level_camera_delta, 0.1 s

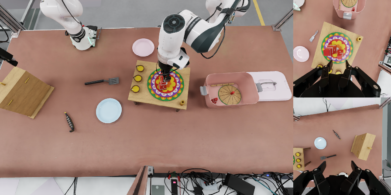R -614 532 353, 3 100 0, -99 3 12, 89. L 77 712 384, 0 100 -1, 17 -1 -99, 51. Camera 1046, -2 94 34, 100 2 0

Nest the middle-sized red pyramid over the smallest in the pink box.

L494505500501500500499
